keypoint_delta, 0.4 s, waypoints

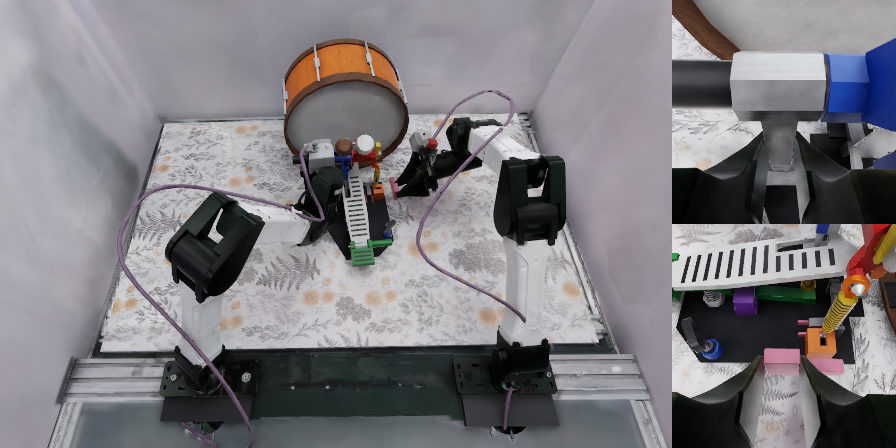R 141 764 557, -94 31 -11, -11 1 99, 27. L -58 765 592, -10 29 95, 99 0 11, 19. Camera 853, -2 86 51, 100 2 0

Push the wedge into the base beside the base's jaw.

R498497503494492528500490475 L490504514465491500502491501
